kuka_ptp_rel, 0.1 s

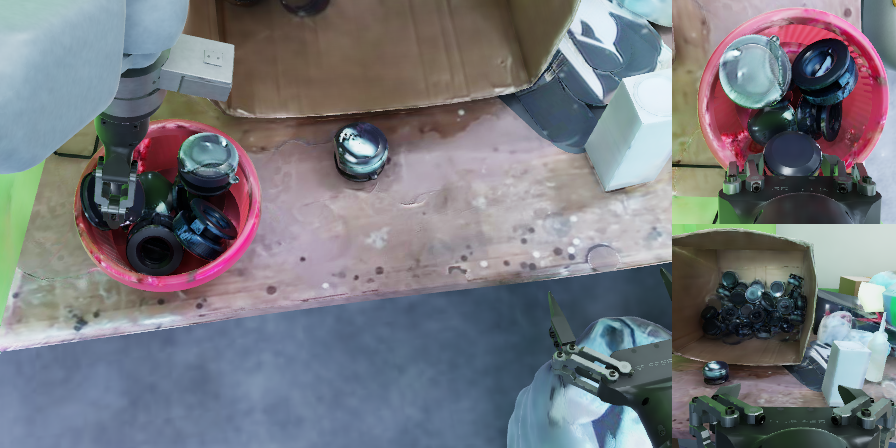R joints -98 81 34 127 9 -14 -5, 421 -219 151, 95 12 -28, 13 -99 0, 103. L joints -41 -78 118 -55 -46 20 63, 589 232 69, -8 22 -97, -99 10 10, 60. Camera 117 51 967, 42 -4 -90, -9 -100 0

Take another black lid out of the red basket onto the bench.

L: PTP_REL {A1 -0.89, A2 0.17, A3 0.00, A4 -0.58, A5 -0.02, A6 -0.02, A7 0.56}
L: GRIP(46.4)
